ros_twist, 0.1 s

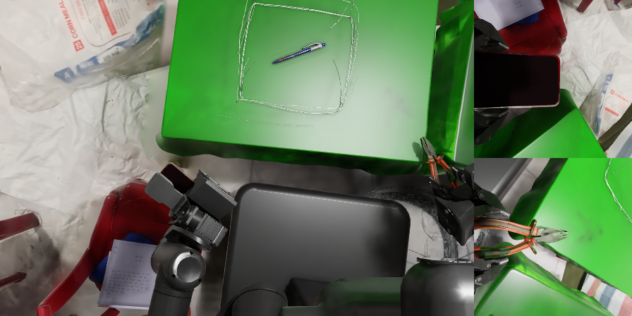R 241 -264 44, 52 18 -84, 39 -92 5, 53. L 197 383 75, 25 27 -93, 77 -64 2, 79. Camera 228 262 1165, 6 0 -100, 0 -100 0

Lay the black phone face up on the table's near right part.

right_twist: {linear: {x: 0.000, y: 0.000, z: 0.000}, angular: {x: 0.00, y: 0.00, z: 0.00}}
right_gripper: {position: 0.013}
left_twist: {linear: {x: 0.046, y: -0.151, z: 0.027}, angular: {x: -0.04, y: 0.00, z: -0.69}}
left_gripper: {position: 0.064}
